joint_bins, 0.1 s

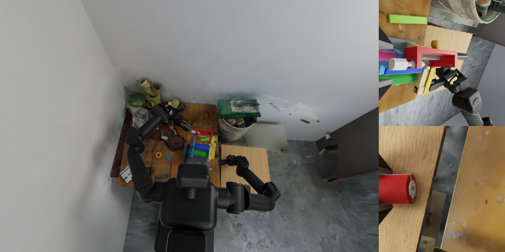R joints -6 -58 41 -104 35 18 50, 362 -321 -13, 25 7 -97, 93 26 26, 36. L joints -77 33 -75 -69 48 35 -78, 497 55 287, -33 -78 -54, -90 9 42, 38. Camera -85 14 1424, 47 2 -88, 9 -100 2

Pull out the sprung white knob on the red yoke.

129 123 126 119 125 132 132 46 130 127 128 122 130 132 137 93
